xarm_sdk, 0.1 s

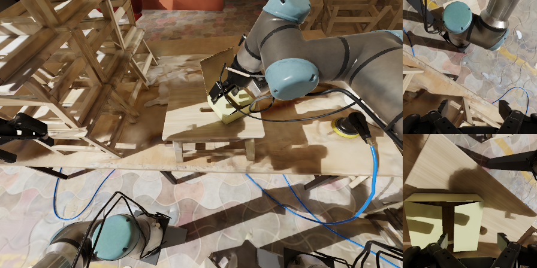R 478 59 331, 10 40 -91, -71 67 22, 87. L 149 504 419, 3 3 -100, -64 77 0, 88. Camera 71 4 750, 50 20 -84, 22 -97 -10
right.set_servo_cartesian([478.0, 59.1, 330.9, 166.7, 20.6, -138.4])
right.set_gripper_position(844)
left.set_servo_cartesian([148.8, 504.1, 419.4, 179.9, 2.5, -139.9])
left.set_gripper_position(850)

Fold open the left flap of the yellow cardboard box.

right.set_servo_cartesian([470.4, 56.4, 327.3, 165.6, 19.8, -138.6])
right.set_gripper_position(850)
left.set_servo_cartesian([149.0, 504.0, 419.6, 179.9, 2.5, -139.9])
